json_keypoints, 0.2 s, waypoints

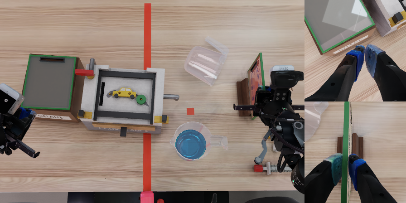R 308 -273 129, 71 -2 -70, -1 -100 1, 5. L 229 233 209, 56 -36 -74, -55 -83 -1, 3. Camera 44 -13 896, 29 0 -96, -1 -100 0
{"right": {"points": [222.6, -270.9, 213.9, 307.9, -260.3, 129.2, 307.5, -285.2, 129.4]}, "left": {"points": [162.0, 276.5, 298.1, 223.1, 223.4, 208.9, 235.8, 242.3, 209.1]}}

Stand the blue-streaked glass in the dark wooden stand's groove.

{"right": {"points": [222.0, -271.7, 207.4, 307.4, -262.7, 123.0, 307.3, -282.7, 123.2]}, "left": {"points": [161.8, 275.7, 298.2, 222.5, 222.8, 208.5, 235.5, 242.3, 208.9]}}
